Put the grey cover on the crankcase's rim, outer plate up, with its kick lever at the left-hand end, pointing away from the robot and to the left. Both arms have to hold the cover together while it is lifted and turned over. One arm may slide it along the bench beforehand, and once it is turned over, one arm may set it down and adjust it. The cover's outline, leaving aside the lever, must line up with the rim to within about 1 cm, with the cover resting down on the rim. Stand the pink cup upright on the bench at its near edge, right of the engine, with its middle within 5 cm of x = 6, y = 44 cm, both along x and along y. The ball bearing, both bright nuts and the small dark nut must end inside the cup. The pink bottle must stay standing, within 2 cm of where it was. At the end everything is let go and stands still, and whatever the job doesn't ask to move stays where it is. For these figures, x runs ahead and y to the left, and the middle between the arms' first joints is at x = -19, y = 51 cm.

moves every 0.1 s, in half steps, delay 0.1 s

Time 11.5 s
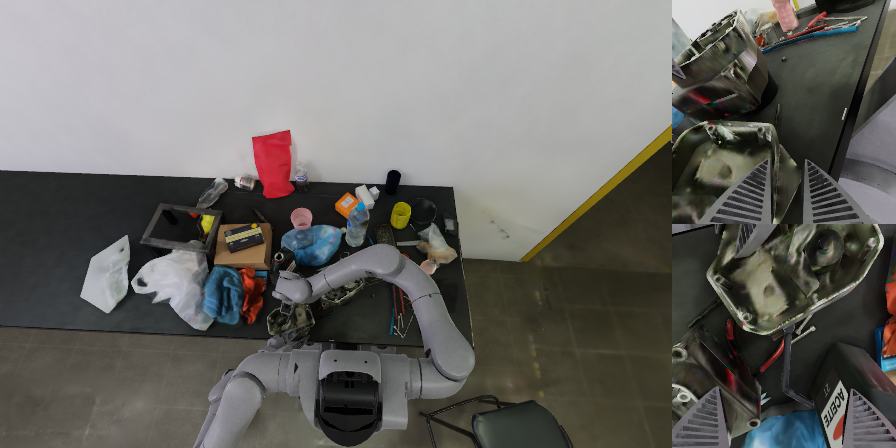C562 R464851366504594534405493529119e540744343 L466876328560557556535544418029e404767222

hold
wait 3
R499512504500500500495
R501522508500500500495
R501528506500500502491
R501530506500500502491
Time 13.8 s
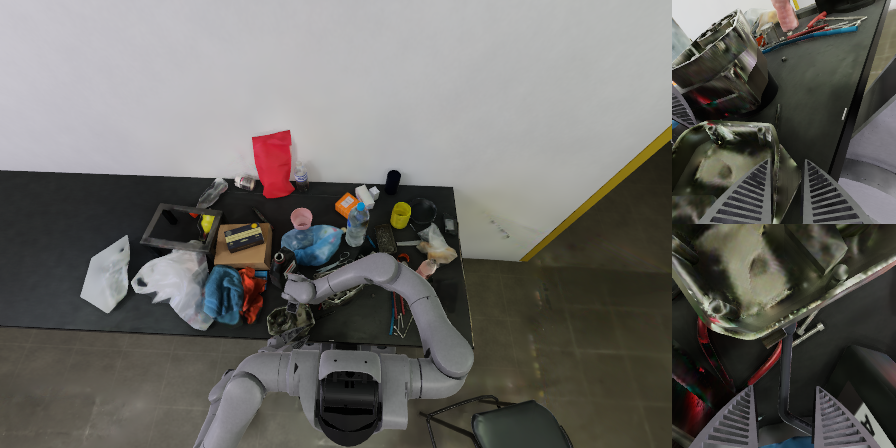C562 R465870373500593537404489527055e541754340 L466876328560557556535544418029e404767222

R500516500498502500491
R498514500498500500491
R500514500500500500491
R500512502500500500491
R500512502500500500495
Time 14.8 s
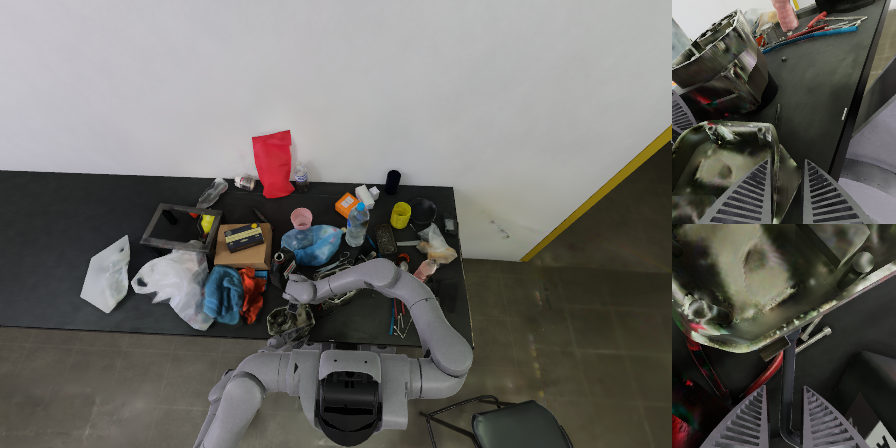C562 R465876375500593536405489528032e541761337 L466876328560557556535544418029e404767222

R500506500
R498506500
R498506500
R498506500
R498506500
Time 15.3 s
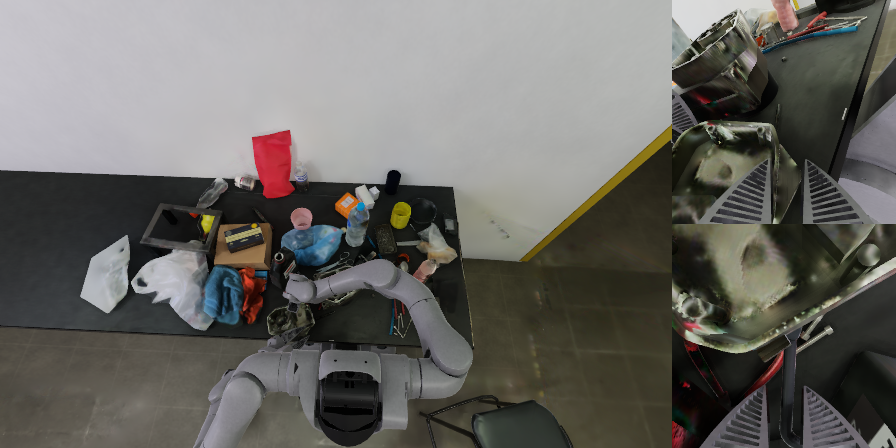C562 R465877375500593536405489528032e541762337 L466876328560557556535544418029e404767222

R500506498e503516492
R500506498e503516492
R503508494
R502506498
R500504500
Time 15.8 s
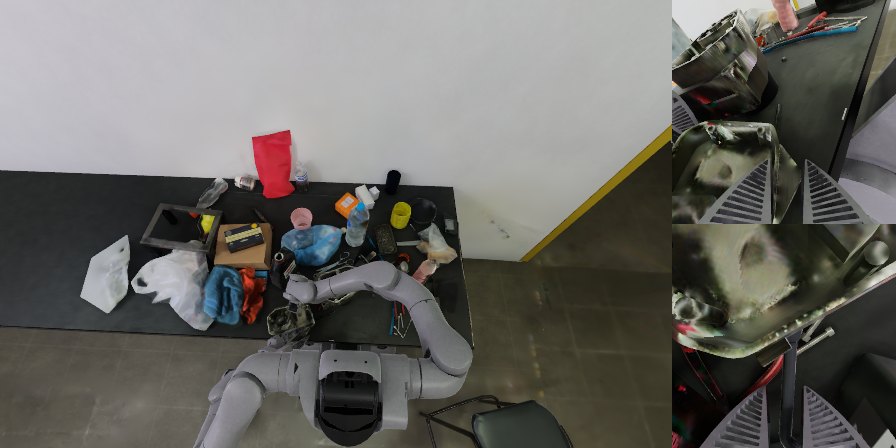C562 R465878376500593536405489528032e541764336 L466876328560557556535544418029e404767222

R500504500
R498502500498500500495
R498502498498500500495
R497500495498500500491
R497500495498500500491
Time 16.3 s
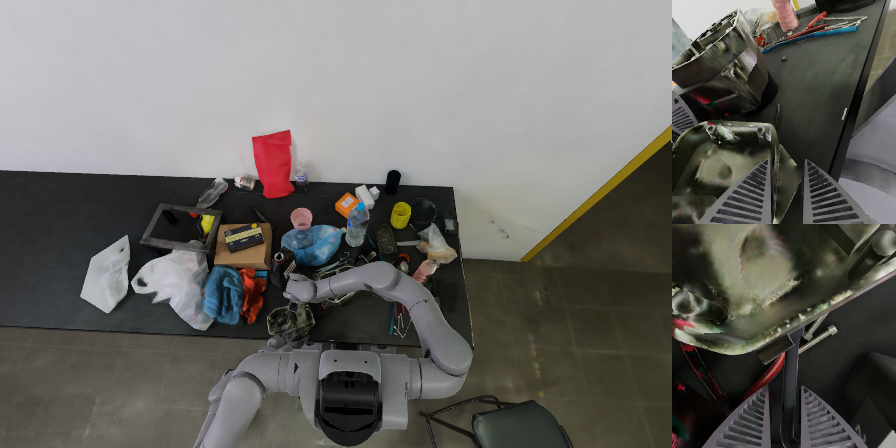C562 R465879376500593536405489528025e541764335 L466876328560557556535544418029e404767222

R499500496498502500491
R501500496500502500491
R500500498500500500493
R502502498500500500494
R502502498500500500495
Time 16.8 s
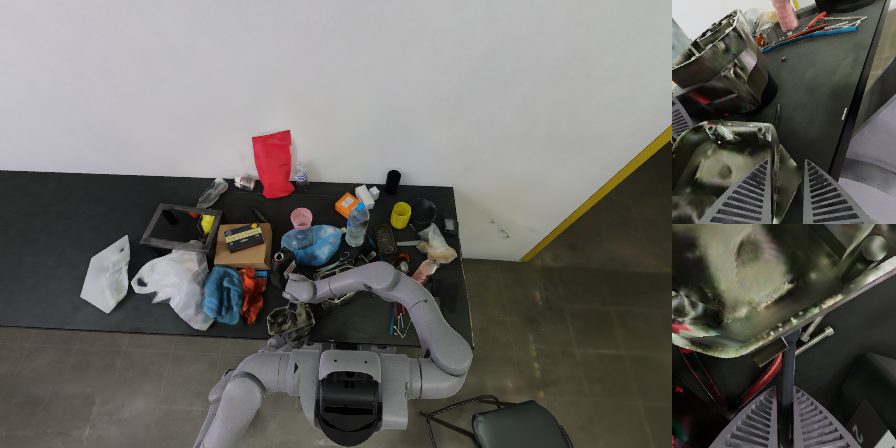C562 R465879376500593536405489528012e541764335 L466876328560557556535544418029e404767222

R502502498500500500495
R502502498500500500506
hold
hold
hold
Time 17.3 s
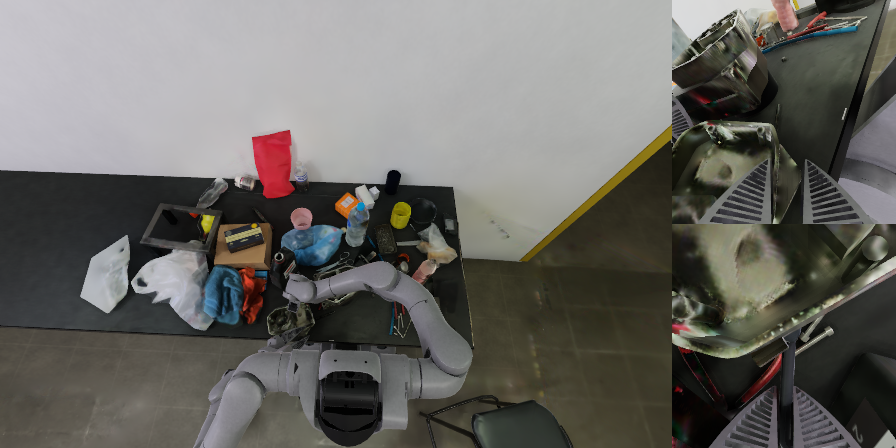C562 R465879376500593536405489528012e541764336 L466876328560557556535544418029e404766222

R501484496 L498486500
R501466494 L497468495
R499444494496498499500 L499438496498498498490
R500432498496496497500 L504414501497498493490
R501452506496492497500 L505428507494496487490
R500480510494490499500 L508452510493496483490
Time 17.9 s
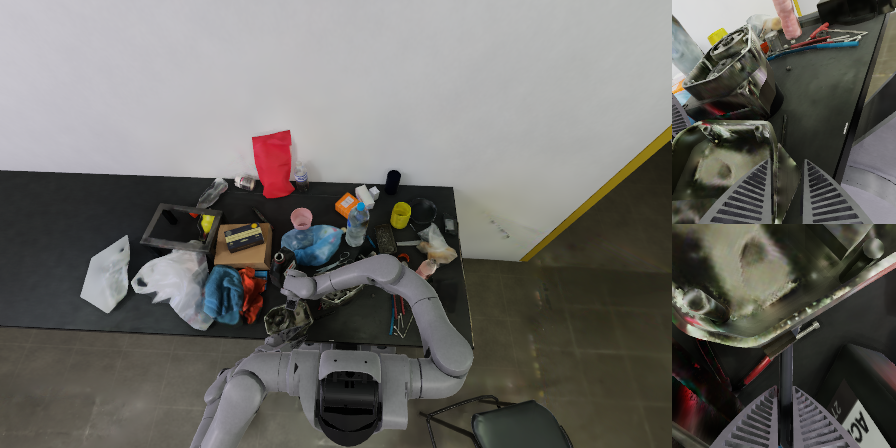C562 R463868375499594534404490526011e543758339 L466866327560558555537541416029e404760218

R500490512494488499500 L508462514493496484490
R500490514496488501500 L505462517493496484490
R499488516496490501500 L505462519493496483490
R501488518495490503500 L505464519495496483490
R500488520495490503500 L504464523495496483490
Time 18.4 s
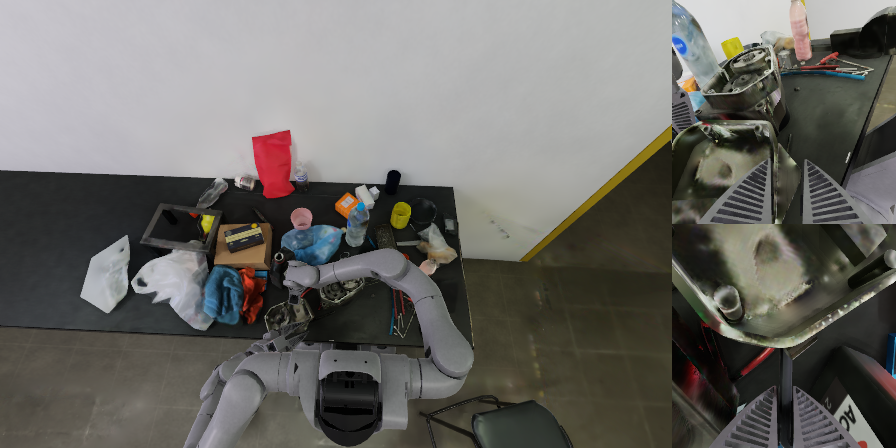C562 R463866376495596529402490516012e545754342 L467858328566554552546527415029e401758219

R503488519495490503500e512478512 L506464523495498483490
R501492516500494502500e506482509 L503474519498498489490
R506476523500490500500 L508458526497498481490
R509462532496484497500 L512434537495496471490
R512442545496486499500 L514420547499496471490
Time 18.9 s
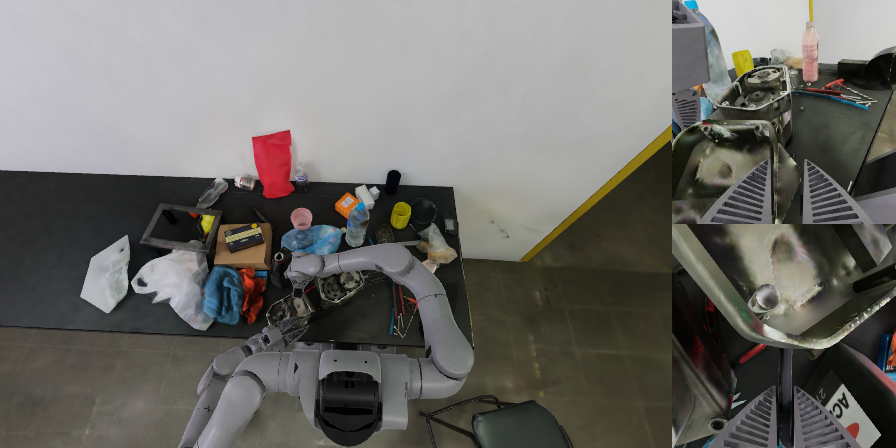C562 R463862380491597524401489507014e549749344 L469850333573546551551513415029e399759222

R516434547500488500500 L518416550501496474490
R520430550502490500506 L520414548503496474490
R522428549500490500500 L520414546502498476490
R523428541500490502500 L519410540501498474490
R522428534498488502500 L521406532501498470490
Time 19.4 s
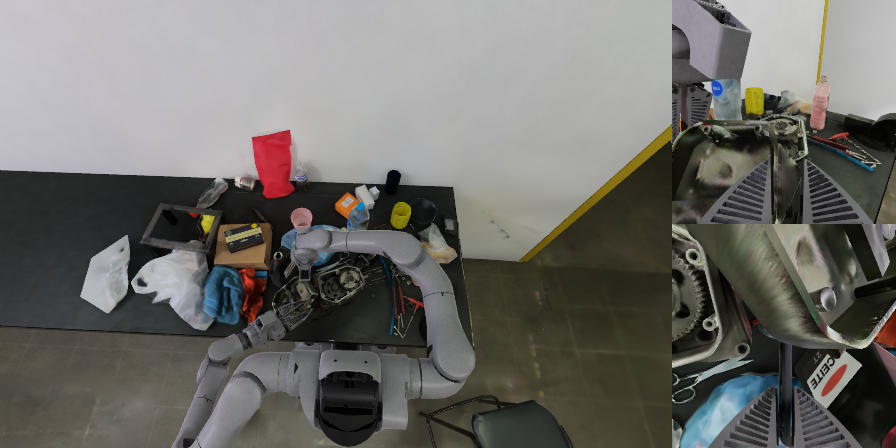C562 R467846389488597521401489496014e553740347 L473832343579530553556498417028e397761226

R521438520493486505500 L517412521498498465490
R518446511489488506500e523462506 L512416514494500462490
R517456505484490509500e517474505 L506422509492500464490
R516460503484490511500 L503426507490502466490
R518458499482494511500 L503426505490504464490
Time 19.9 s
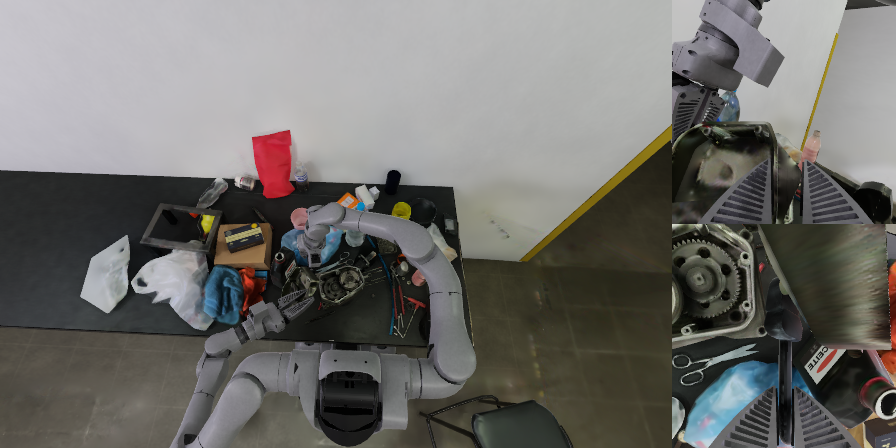C562 R472833391482598509402483486014e558732349 L476813347584508553554475420028e397763228

R520454500482496511500 L503424505490504464490
R523450498483498513500 L504422503490504462490
R523448496483500513500 L506422501492504462490
R523446496481500515506 L504422503492504462490
R521444496483502515500 L502422502492506462490e489500516
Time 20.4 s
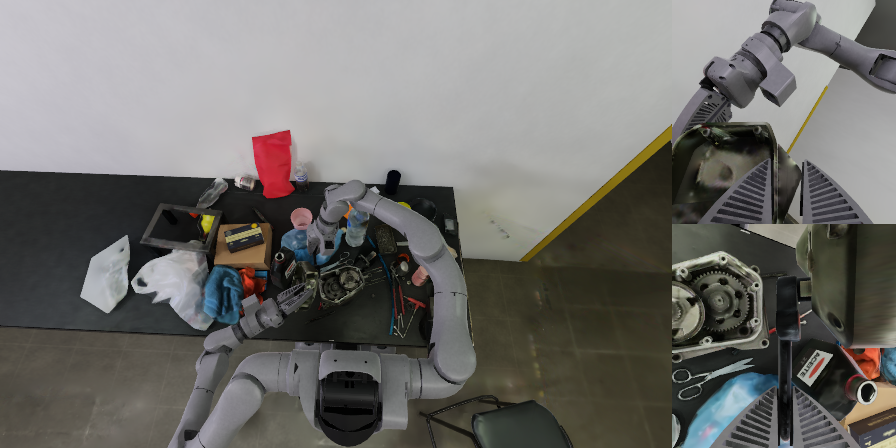C562 R478822389471595493405470487011e563731349 L476796348584486552540450423028e396764230

R523444496483504517506 L502424502492506462490e487500518
R525442496482506519500 L504424503492506464490
R517442497482508519500 L497428506490508464490
R510442500482510519500 L489430506490508462490
R502444500484512520500 L482436509490506462490
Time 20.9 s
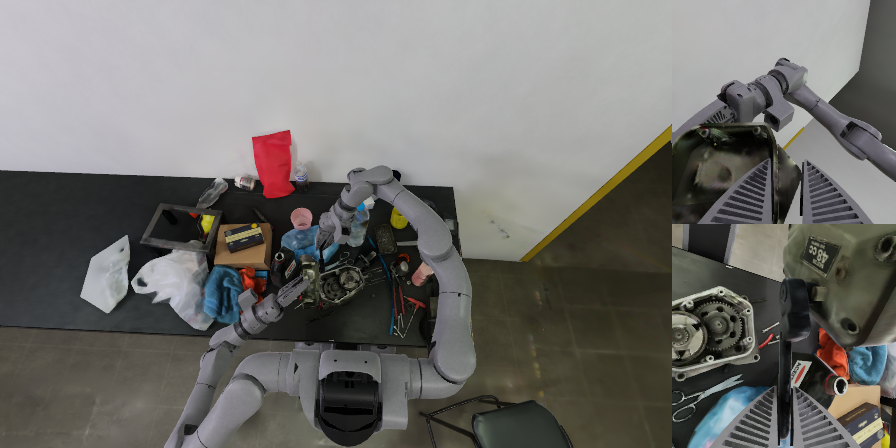C562 R483808387457588479410456497012e568732349 L475780350578465552517432428028e395765233

R498444502485514518500e529486499 L480442511490506462490
R495444503487514516500e527480499 L476448510492506462490
R492440509491512515506 L474454512492506462490
R488452508492512513500 L476464510494504466490
R487462506492510509500 L478474508495504473490
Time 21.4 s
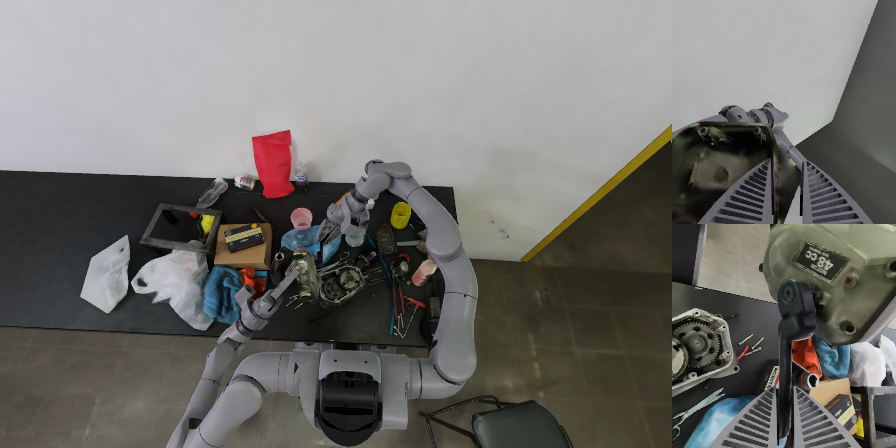C562 R484796387445579475417446512013e574730349 L469768353565446553490425435028e396770237

R485464505493510507500 L479476506494504475490
R481464507495510505500e508474499 L479480506496502475490
R479466506495508505500e506470501 L477482506497502473490
R474460508497508506500 L472480507497502473490
R477470506499504506500 L483484503499502484490e519522497
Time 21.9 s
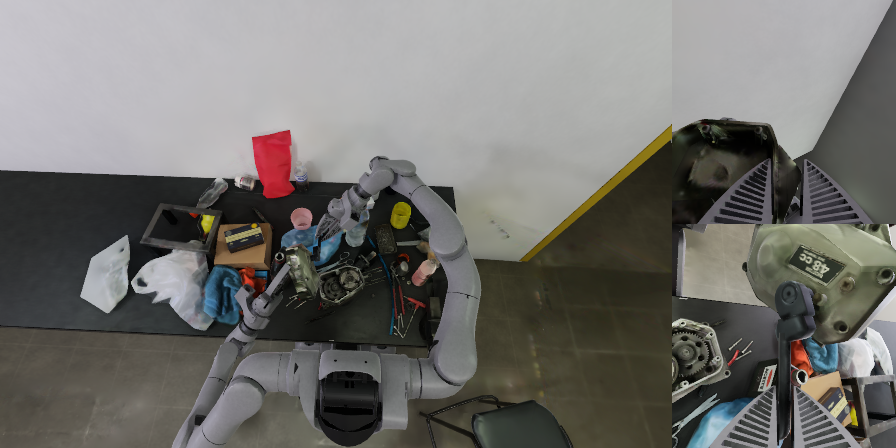C562 R483791388441577475419445521013e576727349 L463765356554437556474425440028e397774239

R477474506499506504500 L485490503499502482490e525528498
R475474506498508502500 L479492506499502473490
R475470506498508502500 L479490506499502473490
R473470505498506502500 L477492506499502473490
R473472505498506500500 L477496506497502471490e535532500
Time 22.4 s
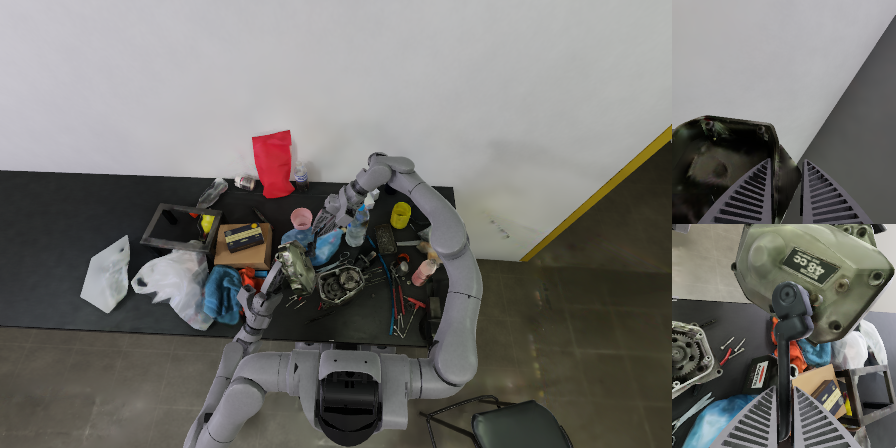C562 R479786391440577478420446527013e576722349 L456764358540428558458430442029e403780240

R473476503500506500500e492468501 L481498507498500475490e539532497
R473474505500506500500e492460499 L479498506499500473490
R469468505500506498500 L474500508497502469490
R471472505502504498500 L479498504498502475490
R473476503503506496500 L485504503499502473490e549532500
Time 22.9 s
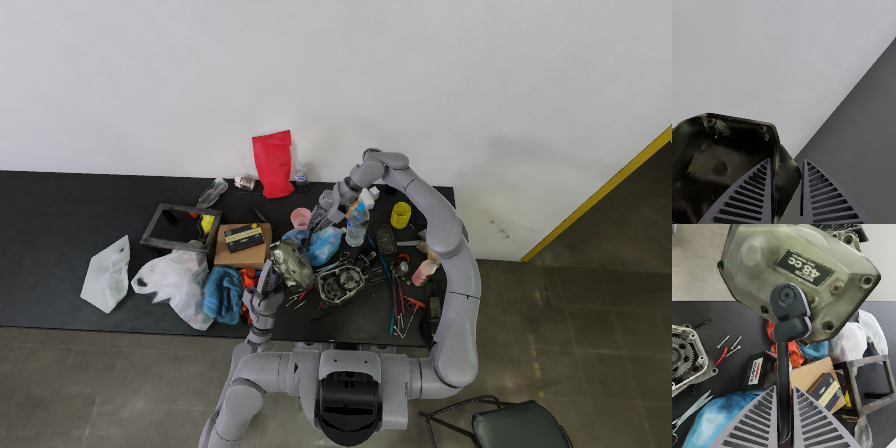C562 R476782392442579481420449531013e574716348 L449765360522423560442440445029e410787241

R473474503503508494500 L483510505500502465490e563540501
R475476504503506496500 L491504505500502476490
R475478504503504496500 L493506503500502476490
R473480503503506492500 L491514503500504467490
R478482500503504496500e485464493 L497508504500504478490e553524501
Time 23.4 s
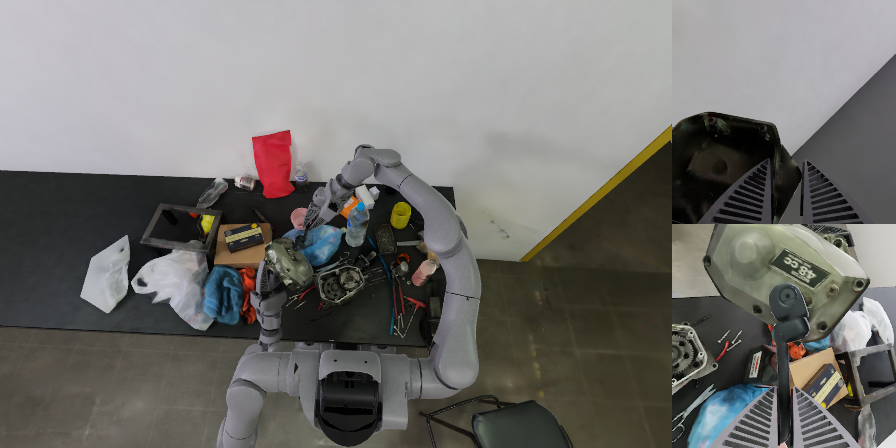C562 R473779394447584486418454534012e571709348 L444768361502421561429456446029e420793242

R478482500505504495500e483462493 L497508504501502480490e561524499
R474480499508504491500 L493516503501502470490
R476484500505502495500 L498512502500502476490
R474486499505502495506 L500512502500504478490e552514505
R474488499505504493500 L499520504501504472490e566516506
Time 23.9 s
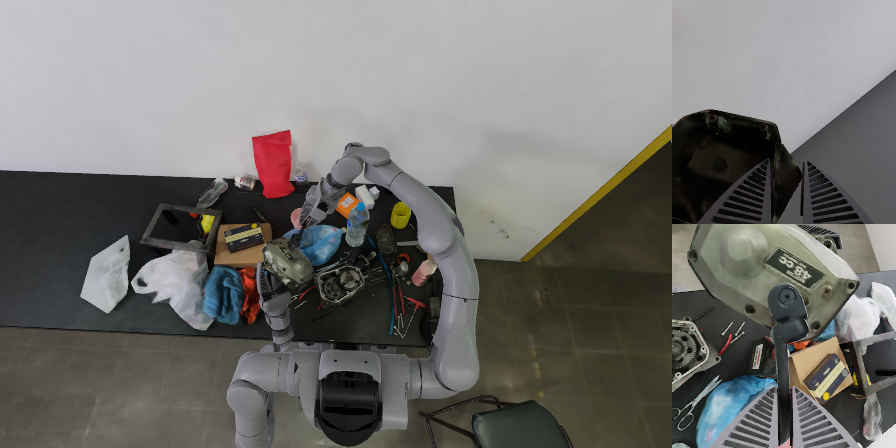C562 R470778395454588491416460536011e567702346 L441772361485423562420472446029e431798243

R476486500505504495500 L504516503502502476490
R482488499 L510502504502502490490
R486492498 L512496502
R488492498500498502527 L512496502
R488492498500498502527 L512496502
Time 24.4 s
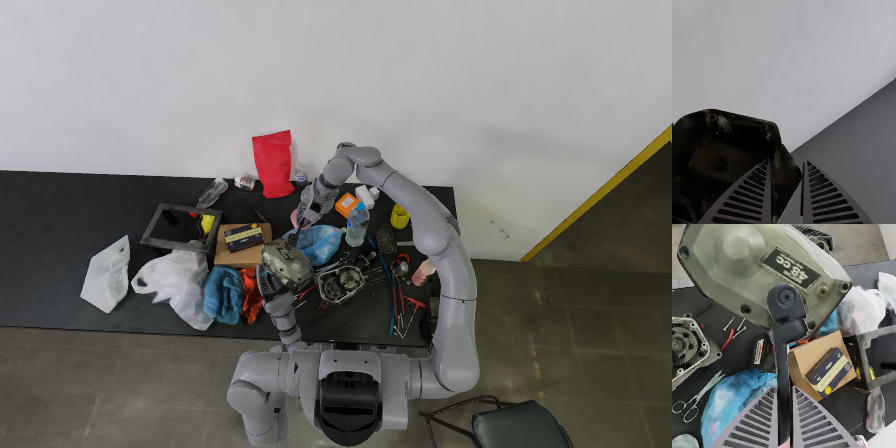C562 R468777395458590494415462536017e564699346 L440775362476425561417483446029e439800244

R492496497500500502514e494490497 L508494501
R494498497e497488495 L502494500
R496496501 L502494500
L502494498
L502496498
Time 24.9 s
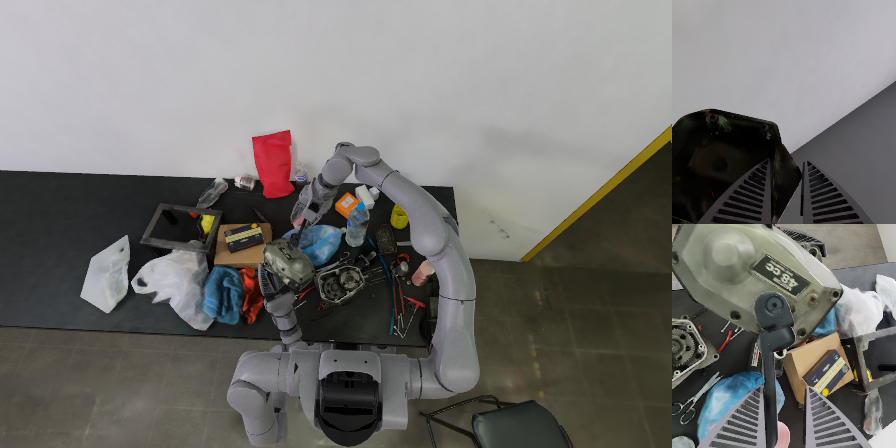C562 R467776395457590494415462536038e563699345 L441775362477425562417482447029e439800244

R504490503500500500522 L502496498
R508482501500500500522 L502496498
R513478504500500500510 L498496500e519500495
R513478504 L496498499e521500496
R511480506 L496500499
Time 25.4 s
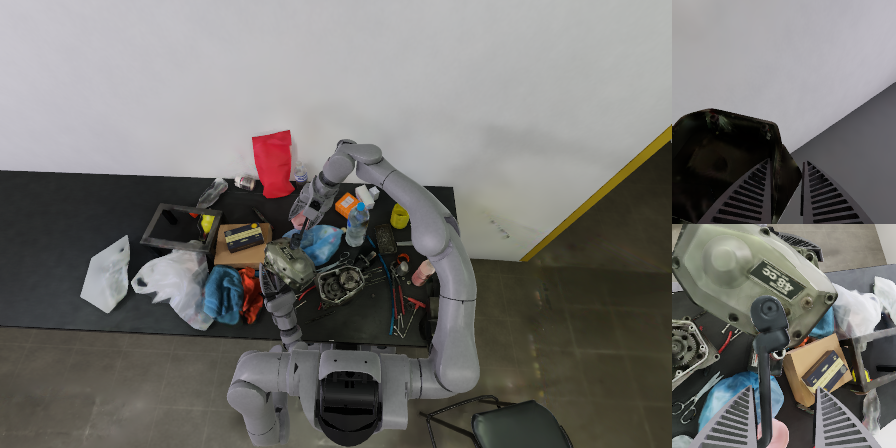C562 R468773395457590494415462536059e564698345 L442775362478425562417482448029e440800244

R510480504
R508484503e499484494
R508486503500500500523e499482494
R509488506502500498523
R509488506502500498511
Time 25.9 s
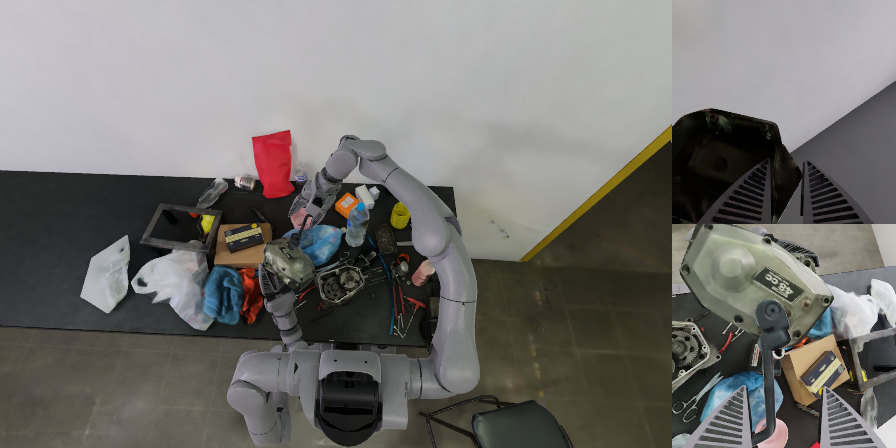C562 R469769395456590493415461536075e564696344 L441775362477425561417483447029e441800244

R509492506
R511492504
R510492504
R508492503
R508492503
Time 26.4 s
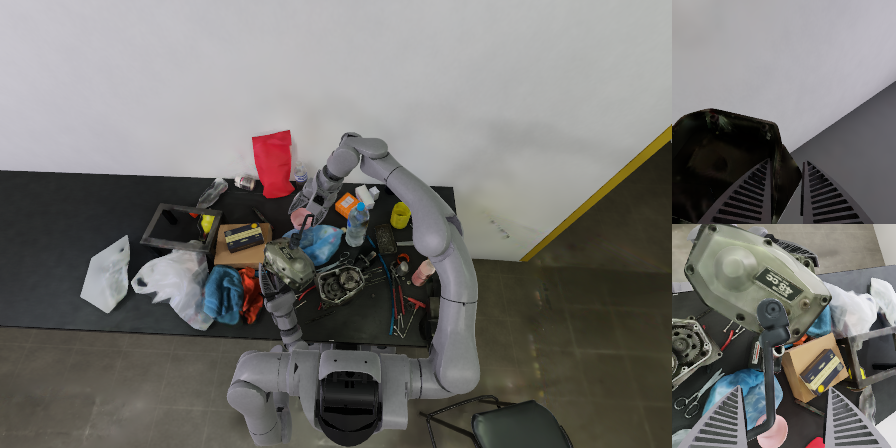C562 R470767395457590494415461536081e564694344 L441775362477425562417483447029e442800244

R508492503
R506492503
R504492503
R504492503e495486493
R506492503e495484493
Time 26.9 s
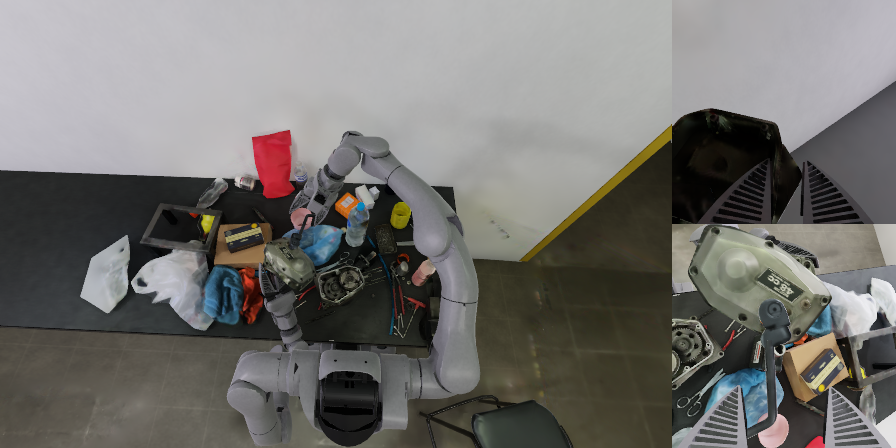C562 R471766395456590493415461536081e565694344 L441775362477425562417483447029e442800244

R505492505
R503494505
R505496505
R507496505
R509496506
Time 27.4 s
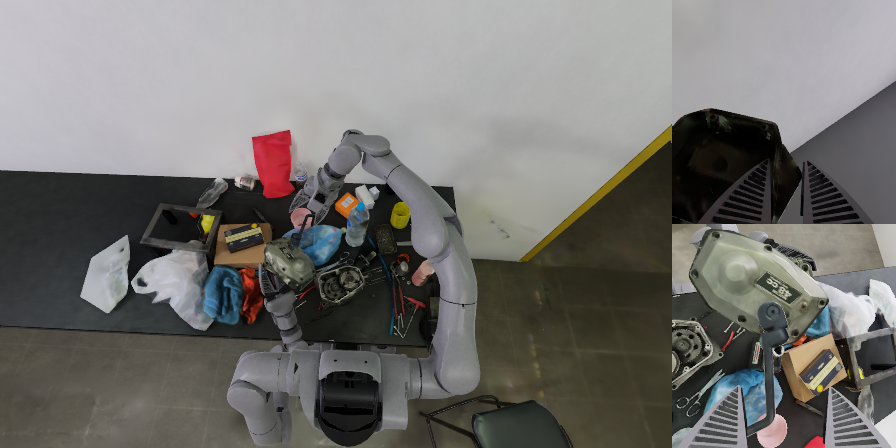C562 R471765395456590494415461536081e564692343 L441775362477425562417483447029e442800244

R508494503
R508494503
R505496505
R506500503
R504500503e497490495
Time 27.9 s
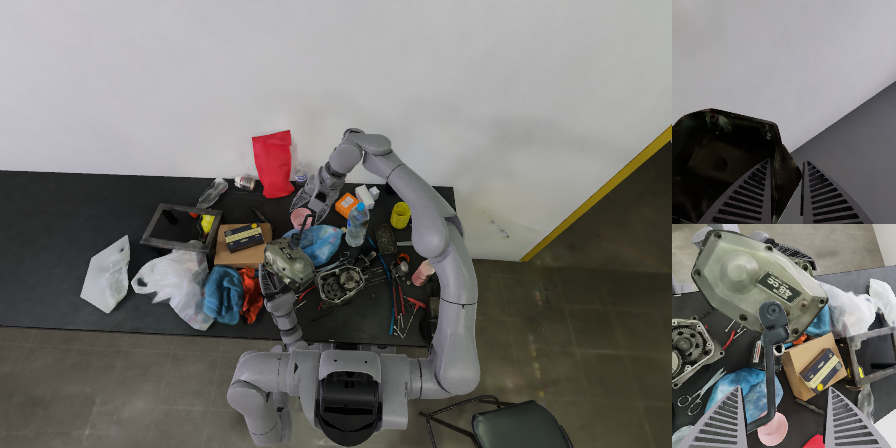C562 R472764396457590494415461536081e564692343 L441775362477425562417483447029e442800244

Re497490495
R501498504
R503498505
hold
hold
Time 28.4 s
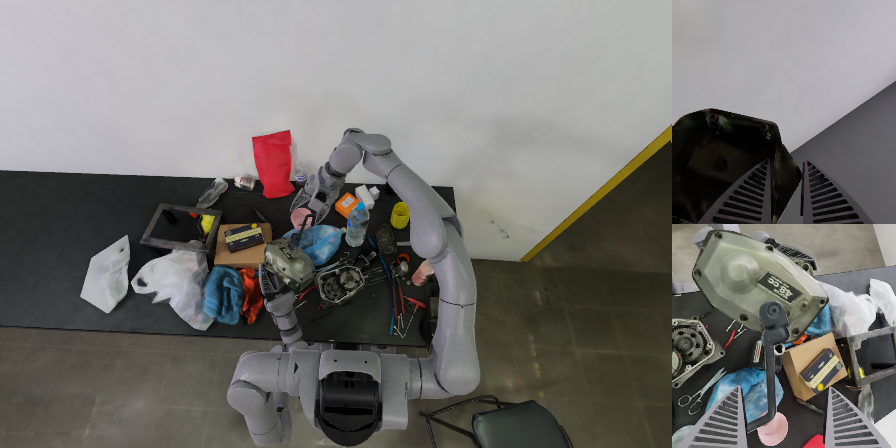C562 R472764396457590494415461536081e564691343 L441775362477425562417483447029e442800244

hold
hold
hold
R496500499498502502500e500498498
R488496500496508501500e500494498
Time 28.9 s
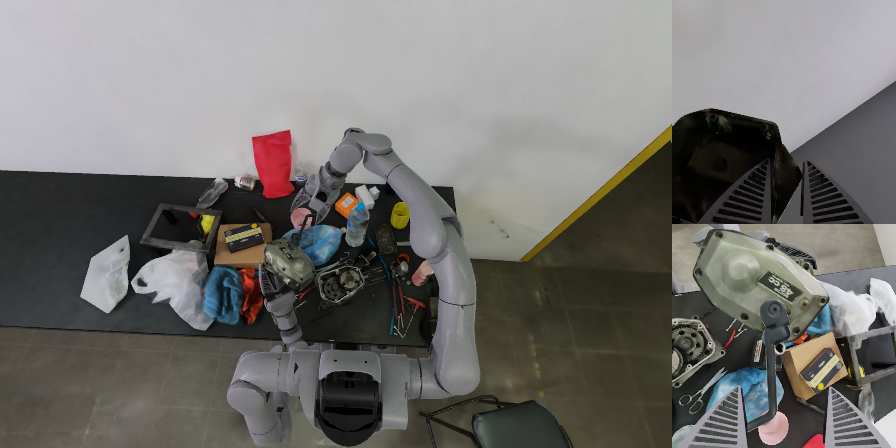C562 R472764396456590494415461536081e563691342 L441775362477425562417483447029e442800244

R480490499493516503500e501490496
R470484495489522506500e503484492
R466482496485528505500e500482490
R467486494483534503500e498478489
R471492489479538502500e500476488
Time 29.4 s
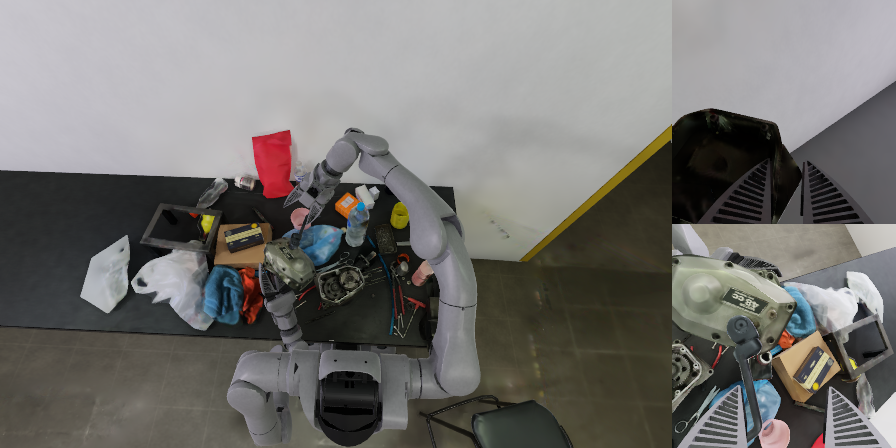C562 R465760395452587494425463555081e563688341 L441775362477425562417483447029e442800244

R474492485477540502500e500474486
R483498483476542498500e498474486
R490504474474542495500e497474485
R500512467473540493500e498474486
R509516461473538491500e497476485
